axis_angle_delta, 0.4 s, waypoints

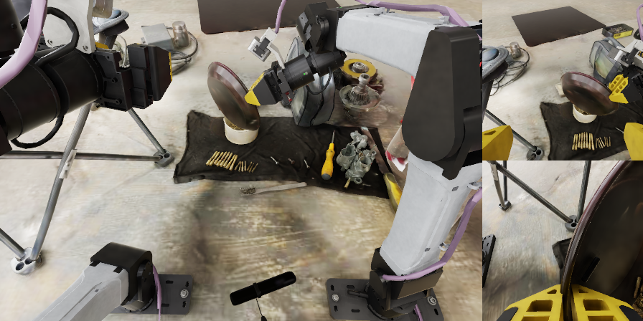R 351 22 203, -9 87 -49, 94 -9 -33, 4. L 207 181 380, 92 -23 -32, -25 -97 0, 79. Camera -106 25 567, 61 3 -79, 3 -100 -1

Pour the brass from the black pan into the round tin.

right position: 0.5 -0.5 2.2; rotation: 0.93 0.31 0.19 10.2; gripper: 0.0
left position: 0.0 0.0 0.0; rotation: 0.86 0.28 -0.42 0.1; gripper: 8.0
